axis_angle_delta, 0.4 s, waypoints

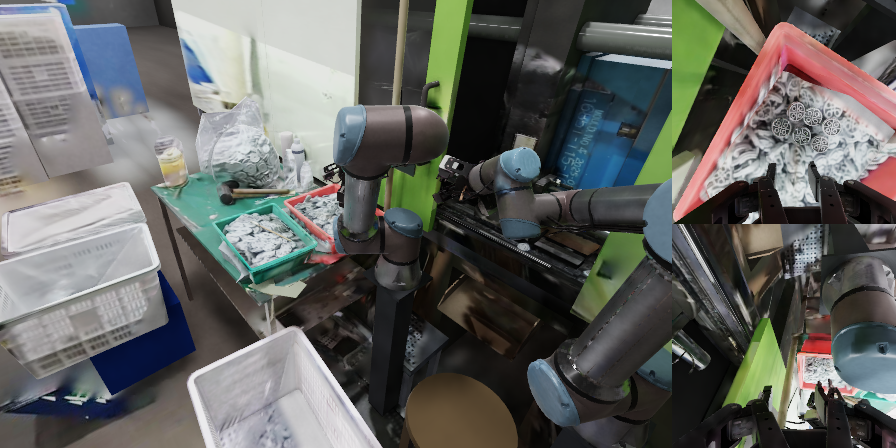R 104 258 301, 24 74 -63, -97 16 -19, 50. L 50 640 121, 0 20 -98, -86 -50 -10, 38. Camera -730 -274 823, 52 65 -56, 78 -63 0

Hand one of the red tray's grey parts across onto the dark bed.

right position: 0.0 0.0 0.0; gripper: 5.0
left position: 3.4 -3.2 -1.9; rotation: 0.21 0.02 -0.98 11.5; gripper: 3.8
